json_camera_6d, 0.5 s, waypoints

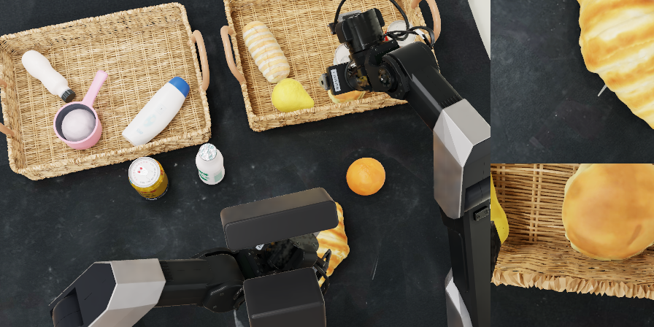R 187 -161 1121, -13 -12 98, 96 -25 10, 93. L 96 126 1022, 38 -29 88, 82 55 -17, 93. Camera 1142, 0 -28 -96
{"right": {"position": [0.187, -0.161, 1.121], "rotation": [-0.236, -0.961, -0.146, 0.963, -0.252, 0.099], "gripper": 0.093}, "left": {"position": [0.096, 0.126, 1.022], "rotation": [0.436, -0.784, -0.442, 0.816, 0.551, -0.173], "gripper": 0.093}}

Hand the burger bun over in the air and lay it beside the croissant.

{"right": {"position": [0.194, -0.177, 1.144], "rotation": [-0.235, -0.963, -0.133, 0.964, -0.248, 0.097], "gripper": 0.094}, "left": {"position": [0.151, 0.121, 1.029], "rotation": [0.468, -0.763, -0.446, 0.791, 0.587, -0.173], "gripper": 0.094}}
